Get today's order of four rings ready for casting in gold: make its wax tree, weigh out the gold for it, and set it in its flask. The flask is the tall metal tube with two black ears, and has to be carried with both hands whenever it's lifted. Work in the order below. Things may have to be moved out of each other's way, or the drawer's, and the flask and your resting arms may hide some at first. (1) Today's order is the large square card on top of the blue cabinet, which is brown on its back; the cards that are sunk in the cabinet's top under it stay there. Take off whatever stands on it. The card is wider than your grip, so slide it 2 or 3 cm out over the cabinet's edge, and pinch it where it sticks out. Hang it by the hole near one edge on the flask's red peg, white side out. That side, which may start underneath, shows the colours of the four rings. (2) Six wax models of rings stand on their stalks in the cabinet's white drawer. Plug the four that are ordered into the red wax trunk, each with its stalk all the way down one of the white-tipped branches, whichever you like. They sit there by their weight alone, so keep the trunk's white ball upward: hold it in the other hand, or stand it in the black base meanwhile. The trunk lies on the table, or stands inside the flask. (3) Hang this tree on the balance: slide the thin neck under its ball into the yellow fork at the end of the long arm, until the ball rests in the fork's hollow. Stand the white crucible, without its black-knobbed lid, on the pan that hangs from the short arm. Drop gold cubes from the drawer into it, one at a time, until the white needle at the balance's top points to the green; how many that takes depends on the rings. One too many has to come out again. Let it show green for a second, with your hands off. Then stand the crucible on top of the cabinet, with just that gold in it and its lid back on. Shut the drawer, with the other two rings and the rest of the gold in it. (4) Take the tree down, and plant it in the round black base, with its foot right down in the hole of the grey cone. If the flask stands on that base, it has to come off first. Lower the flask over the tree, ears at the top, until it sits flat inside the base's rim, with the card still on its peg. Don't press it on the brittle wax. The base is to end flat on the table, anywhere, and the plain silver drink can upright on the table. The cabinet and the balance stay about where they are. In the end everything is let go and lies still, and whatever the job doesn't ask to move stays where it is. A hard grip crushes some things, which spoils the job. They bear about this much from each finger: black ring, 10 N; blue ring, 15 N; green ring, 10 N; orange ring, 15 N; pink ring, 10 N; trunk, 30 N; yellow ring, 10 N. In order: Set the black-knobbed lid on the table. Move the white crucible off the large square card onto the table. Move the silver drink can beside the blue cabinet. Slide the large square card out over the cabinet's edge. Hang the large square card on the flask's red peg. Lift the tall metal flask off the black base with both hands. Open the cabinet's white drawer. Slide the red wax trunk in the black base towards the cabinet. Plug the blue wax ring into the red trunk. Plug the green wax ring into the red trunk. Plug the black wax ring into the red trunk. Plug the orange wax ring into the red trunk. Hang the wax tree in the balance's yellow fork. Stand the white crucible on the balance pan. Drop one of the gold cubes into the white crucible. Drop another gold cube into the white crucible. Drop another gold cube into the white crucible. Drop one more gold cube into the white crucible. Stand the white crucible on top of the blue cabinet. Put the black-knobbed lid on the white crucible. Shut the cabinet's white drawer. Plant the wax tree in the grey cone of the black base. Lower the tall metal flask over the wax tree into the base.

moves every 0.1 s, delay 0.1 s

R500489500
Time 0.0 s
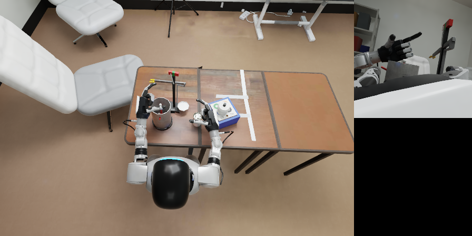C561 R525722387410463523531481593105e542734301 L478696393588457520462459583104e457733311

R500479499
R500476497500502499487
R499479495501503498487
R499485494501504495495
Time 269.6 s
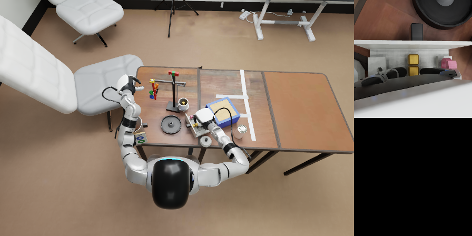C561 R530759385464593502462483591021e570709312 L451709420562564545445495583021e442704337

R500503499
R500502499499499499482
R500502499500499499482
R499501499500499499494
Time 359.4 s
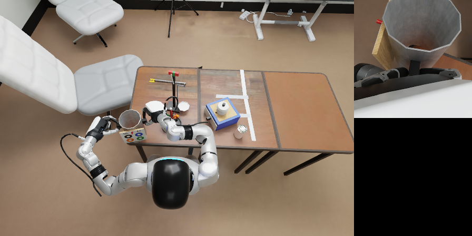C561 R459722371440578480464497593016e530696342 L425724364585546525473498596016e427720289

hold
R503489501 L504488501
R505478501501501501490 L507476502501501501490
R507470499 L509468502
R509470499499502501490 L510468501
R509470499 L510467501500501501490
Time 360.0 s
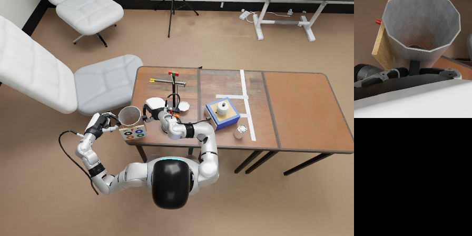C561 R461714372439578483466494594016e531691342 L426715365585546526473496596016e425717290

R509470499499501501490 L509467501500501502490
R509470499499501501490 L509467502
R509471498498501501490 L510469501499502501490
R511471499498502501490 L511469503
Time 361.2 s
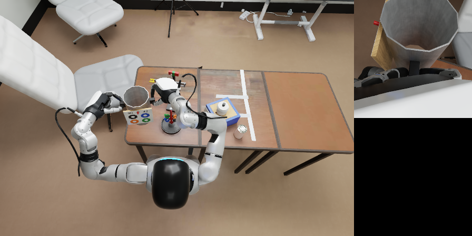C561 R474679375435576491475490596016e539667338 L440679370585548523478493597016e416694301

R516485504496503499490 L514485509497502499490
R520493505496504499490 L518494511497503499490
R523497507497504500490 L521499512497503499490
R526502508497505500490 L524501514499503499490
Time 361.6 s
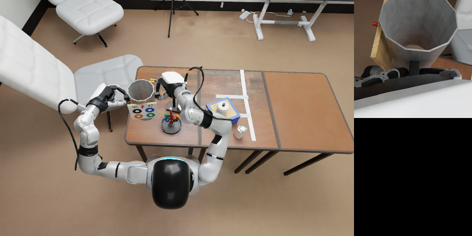C561 R481672377435576493479491597016e543662334 L446673374585548520481493598016e417686304

R528505509497505500490 L526504515498504500490
R529506510497506500490 L528508516497504499490
R529507511498505499490e519502492 L528507517499504500490
R530507511498505500490 L528507517499504500490
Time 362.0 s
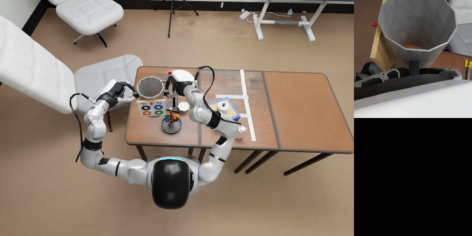C561 R491672380435576497485491599016e549663332 L456673378586548516485494599016e418683310

R529507511497504500490 L527507517499504500490
R517506507498502500490 L517504513
R515504506 L515502511500502501490
R516502507498502501490 L515501510
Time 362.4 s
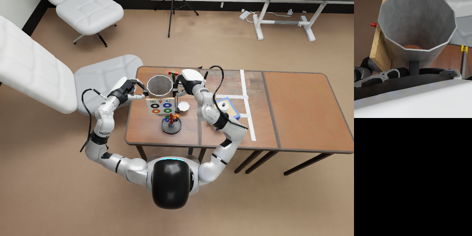C561 R499674383435576499489492599016e555664329 L465675382587548512489496599016e420683317

R517502506498502501490 L516499511501503500490
R513501505 L512500509
R510501504499502501490 L510499508
R509499504 L508497508
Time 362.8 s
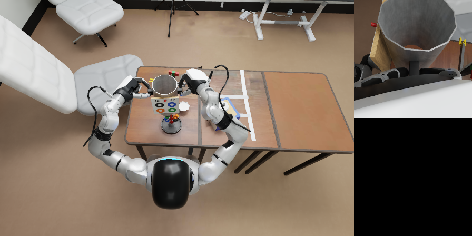C561 R504675385435576499491493599016e557666328 L470676384587549509491497600016e422683321

R509499504 L509498508502502501490
R508499503 L508498508
R508500503499501501490 L508497507
R509499503 L509497507
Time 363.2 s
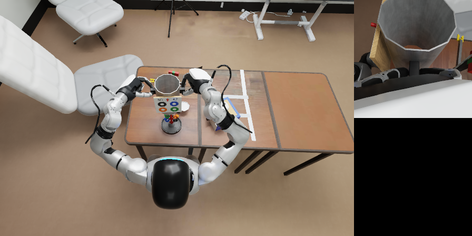C561 R507676386435576500492493599016e559666328 L472677386587549508492497600016e424683323

R507499502 L507496506
R504499501 L504496505
L501496504
L501496504
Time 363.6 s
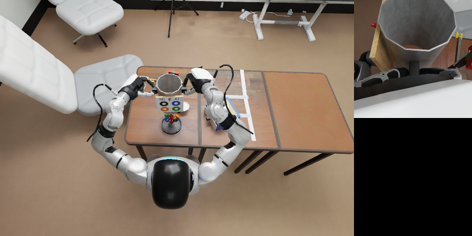C561 R509676387436576501492493599016e559667327 L474677386587549508492497600016e424683325

L501496504
L501496504
L500497503
L500497502
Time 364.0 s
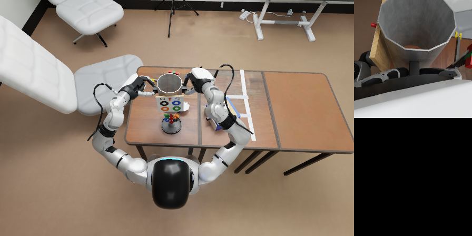C561 R509675387435576501493493599016e559667327 L475677387587549508493497600016e425683325

L499497501
L499497501
L499498501
L499498501
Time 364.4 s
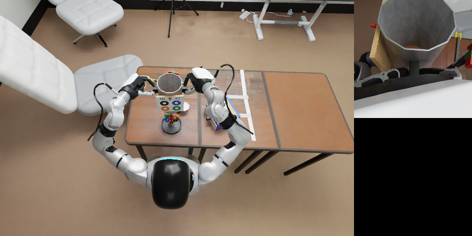C561 R509675387435576501493493600016e560667327 L475676387587549508493497600016e425683325

L499498501
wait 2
R499509499 L499507501
R499517500500501501490 L499515501
R499523500 L498521500500500501490
R498524499 L499521499
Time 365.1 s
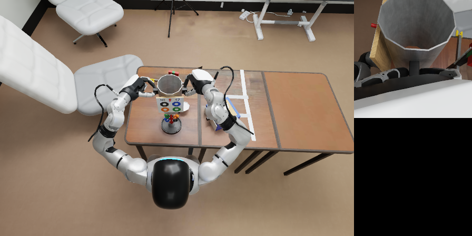C561 R509679387434575501494494600016e561669327 L475680387586550507494496600016e424686325

R498524499 L499521499
R499524500 L500523499
R499515500 L500512499
R499512500 L500511500
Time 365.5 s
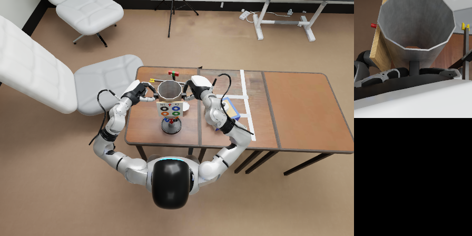C561 R509688386434575500495495600016e563674327 L474689387586550507494497600016e423692323

R499512500 L500511500
R499512500 L499510500
R499510500 L500508499
R499508501 L499507500
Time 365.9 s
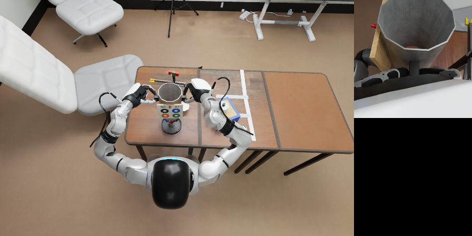C561 R509692386434575501495494600016e564676327 L475693387586550507494497600016e423695321

R499510500 L500508500
R499506500 L499504500
R499506500 L499504500
R499507500 L499506500
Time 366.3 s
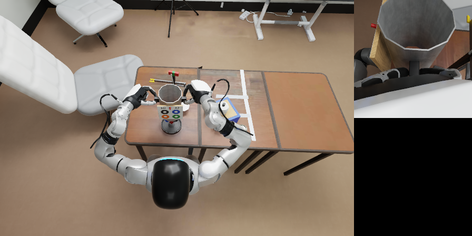C561 R509694386434575501495494600016e564678327 L475695387586550507494496600016e423697321

R499509500 L499508499
R499508500 L499507499
R499504500 L499503500
R499502500
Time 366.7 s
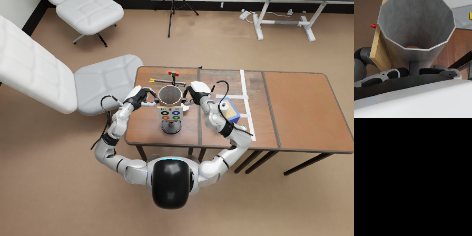C561 R509697386434575501495494600016e564679327 L475698387586550507494497600016e423698320

hold
hold
hold
hold
hold
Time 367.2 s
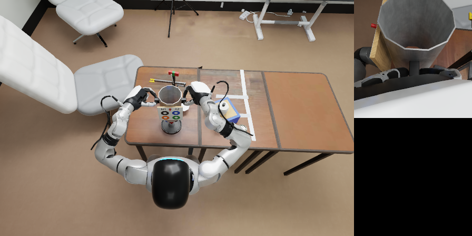C561 R509697387434575501495494600016e565680327 L475698387586550507494496600016e423699320

hold
hold
hold
hold
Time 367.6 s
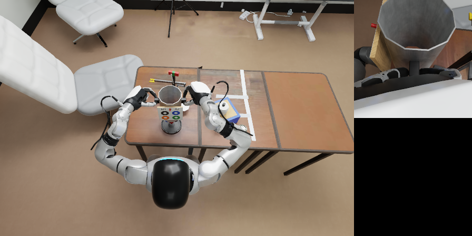C561 R509697387434575501495493600016e565680327 L474698387586550507494496600016e423699320

hold
hold
R500504500499500501490 L500503499
R500507500 L500506499501500501490
R500511500 L501510500
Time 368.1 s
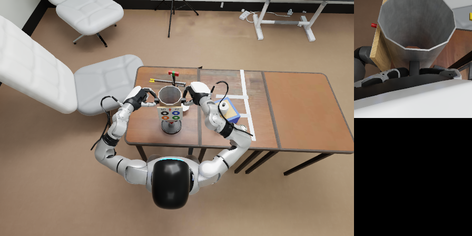C561 R509698386434575501494493600016e565681327 L474699387586550507494496600016e423699319

R501512500 L501511500
R501513500 L501512500
R501513500 L501513501
R501512501 L501512501
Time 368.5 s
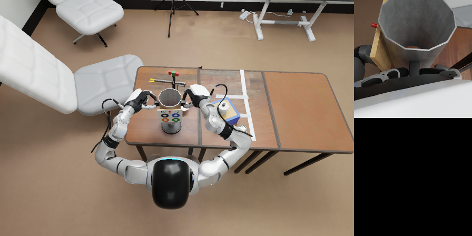C561 R509703386433575500494494600016e566684327 L474704386586550507494497600016e422702317

R501512501 L501512501
R501514501 L501513501
R501515501 L501514501
R501515501 L501515501
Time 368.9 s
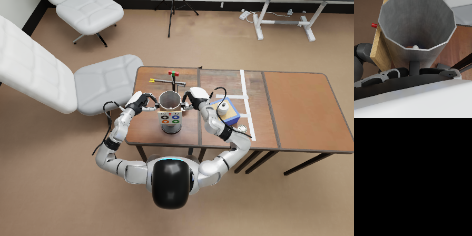C561 R509708386433574500493494600016e566687326 L474708386586550508494496600016e422705315

R501516501501502500490 L501516501
R501516501 L501516501
R502516502 L501516501
R502516502 L501516502
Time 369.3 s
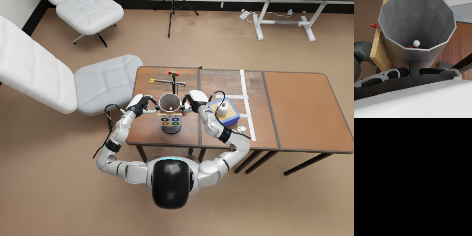C561 R508713386433574501494493600016e566690326 L474714386586551508494496600016e423708313

R501516502 L502517502
R502517503 L502518501
R501517503 L501518501
R502517503 L502518501
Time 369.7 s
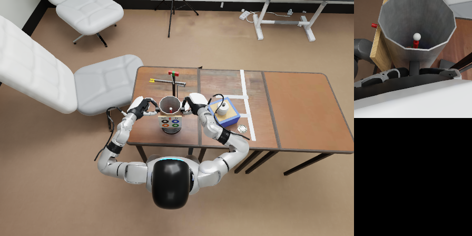C561 R508719386433574501494493600016e567694325 L474720387586550508494495600016e423711311

R502515503 L502516502
R502512502 L502513501
R502510502 L502510501
R502509502 L502510500
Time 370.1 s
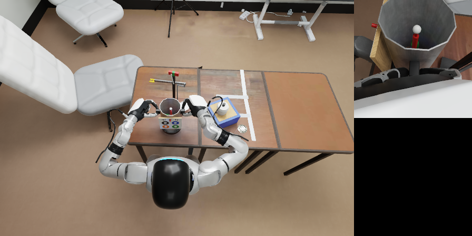C561 R509724387433574502494493600016e567696325 L474724387586550508494495600016e424713310

R501509502 L502509500
R501509501 L502509500
R502509501 L502510500
R502508501 L503509500
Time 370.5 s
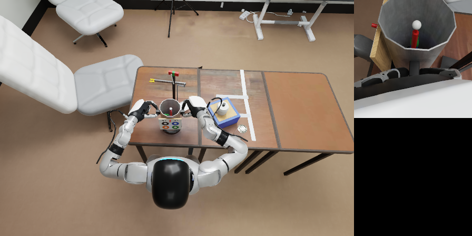C561 R508726387433574502494493600016e566698324 L474727388586550508493495600016e425714309

R502506501 L502506500
R502503501 L502503499
R502502500 L502502499
R502502500 L502502499
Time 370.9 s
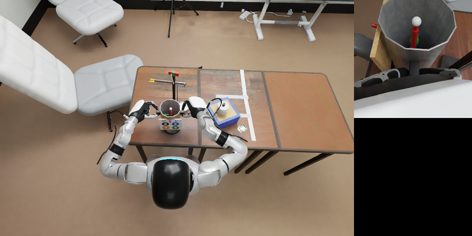C561 R508728387433574502494492600016e566698324 L474728388586550508494495600016e425714309

R502502500 L502502499
R502502500 L502502499
L502501499
L502501499
hold
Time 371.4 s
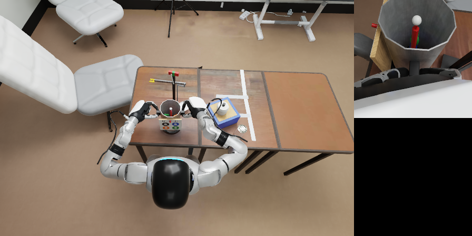C561 R509728387433574502494493600016e566699324 L474729388586551508493495600016e425715309

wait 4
R501499500 L502500499
R501499499499500500490 L502499498
R502499499 L502499498
L501499498
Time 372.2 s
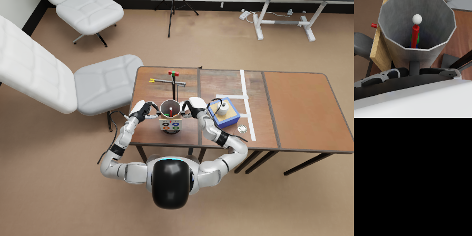C561 R509728387433575502495493600016e567698324 L474729388586551509493495600017e425715309

hold
hold
hold
hold
R500500500 L500500500499500500490
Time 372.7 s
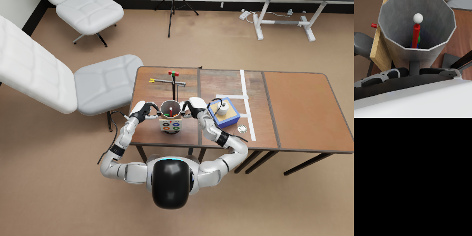C561 R509728387433575501494494600016e567698324 L475729387586551508493495600017e425715309

R500501500 L500501500
R500502500 L500502500
R500503500 L500503500
R500504500 L500504500
R500505500 L500505499
R500506500 L500506500
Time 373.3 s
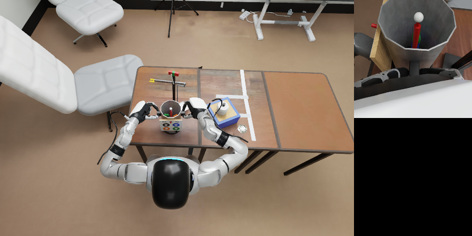C561 R509729386433574501495494600016e567699323 L475730387586551508493495600017e425715309

R500508500 L500508500
R500508501 L500509500
R499508500 L500509500
R500506501 L500506500
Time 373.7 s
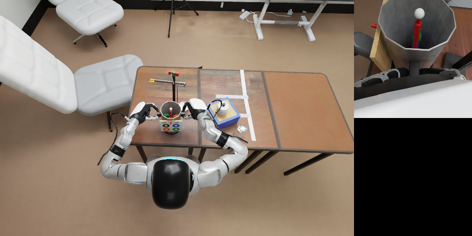C561 R509731386433574500495494600016e567699323 L475731387586551508493495600017e425715308

R500504501 L501504500
R500502501 L501503500
R500502500 L501503500
R500502500 L501503500
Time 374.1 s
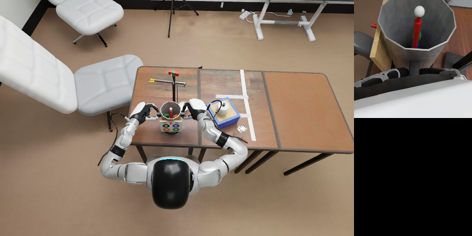C561 R509731386433574501494494600016e567700323 L474732387586551508493495600017e426716308

R500502500 L501503500
R500502500 L501503500
R500502499 L500503499
R500502499 L500502499
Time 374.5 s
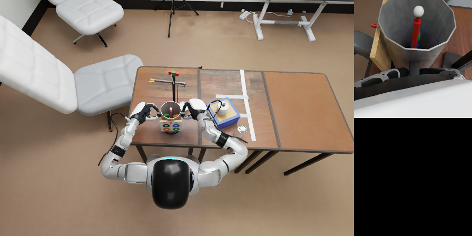C561 R509731387433574501495493600016e567700323 L475732387586551509493495600017e426716308

R499502499 L500502499
R500502499 L500502499
R500502499 L500502499
L500502499
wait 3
R500501500499500500521 L500500500499500500521
R500500500500500500521 L501500500500500500521
R500500500500500500514 L501500500500500500515
R503497503 L498497502501499500505
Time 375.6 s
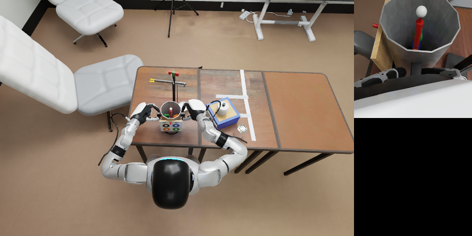C561 R508732386433574500493494600023e567700323 L476733386586551507494496600024e426716308

R508493504 L491495503
R513489504 L485493503
R515486503 L482491502
R516485503 L480490502
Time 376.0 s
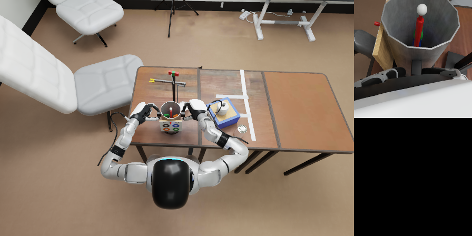C561 R510731386433574500493494600024e568699322 L474732387586551507495495600025e425715307

R517483500 L480487499
R518482497 L478484496
R519479493 L479481491
R516477489 L482478488
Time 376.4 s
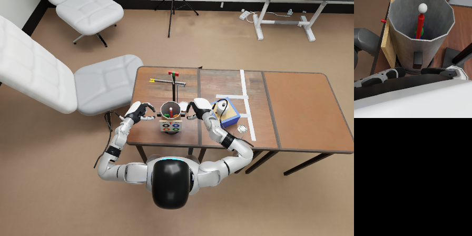C561 R516727385433575500494494600024e571696318 L468729385585552507494496600025e423713305

R511474481 L487472482
R508472476 L489470478
R507474476 L491473477
R507476479 L492472481
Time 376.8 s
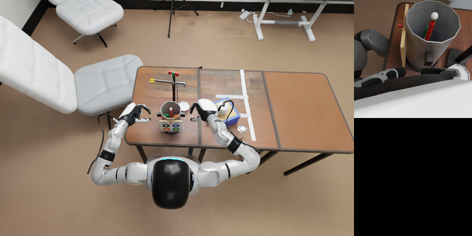C561 R520720377433574500493494600024e575690311 L464722378586551507495496600025e420709298

R505484488 L493480490
R504490497 L494488498
R504495503 L495495502
R505497504 L495498502
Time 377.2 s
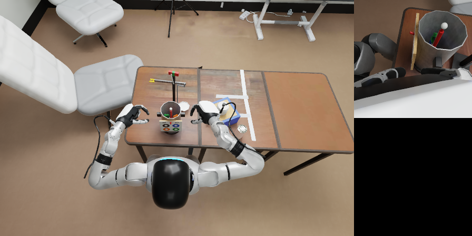C561 R519715372433574499492494599024e576687307 L463717374586551507495494600025e419706294

R506497504 L495498502
R506498504 L495498502
R504498503 L496498502
R503499502 L497499501
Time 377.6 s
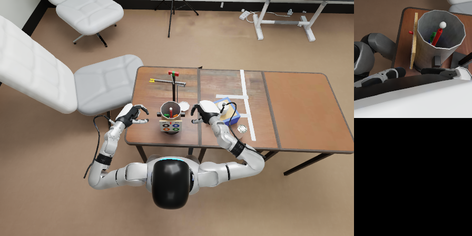C561 R520715373433574500493493600024e576686306 L462717374586550508494494600025e419706294

R502499502 L498500501
hold
hold
hold
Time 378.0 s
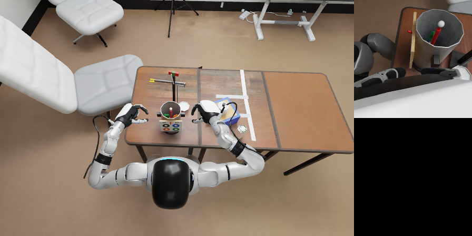C561 R521715373433574501494493600024e576686306 L462716375586550509493495600025e419706294

hold
hold
hold
hold
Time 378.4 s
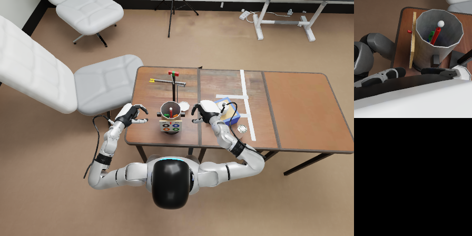C561 R521715373433574501494493600024e576686306 L461716375586550509493494600025e419706294

hold
hold
hold
hold
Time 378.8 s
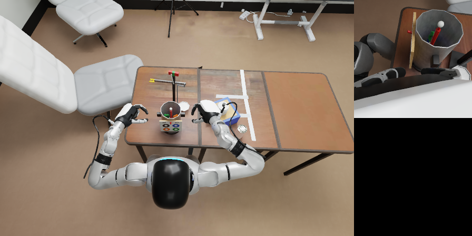C561 R521715373433574501494493600024e576686306 L461716375586550509493494600025e419706294

hold
hold
hold
hold
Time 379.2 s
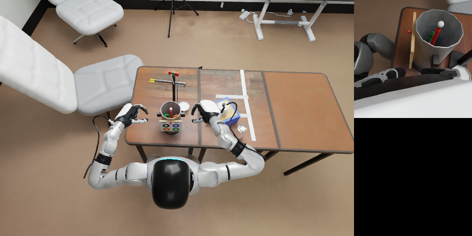C561 R521715373433574501494493600024e576686306 L461716375586550509493494600025e419706294

done
